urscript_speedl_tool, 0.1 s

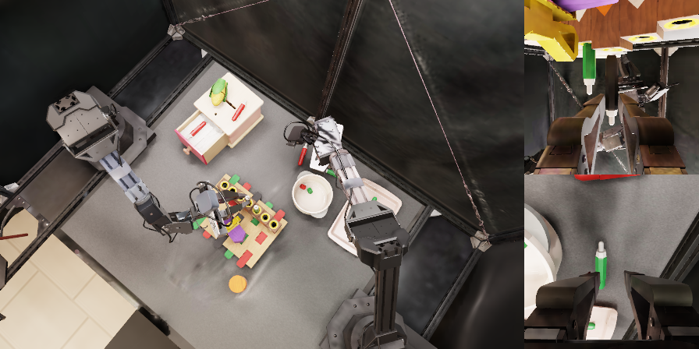R 198 1056 356, 23 97 -11, 42 0 91, 23. L -56 985 227, 90 26 34, -36 1 93, 13. Camera 1107, -1 96 29, 100 1 0

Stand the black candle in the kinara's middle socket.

speedl(in_tool([0.001, -0.014, 0.013, 0.01, 0.01, 0.08]), a=5) # right
rq_move(163) # right
speedl(in_tool([0.000, 0.000, 0.000, 0.00, 0.00, 0.00]), a=5) # left
rq_move(255) # left
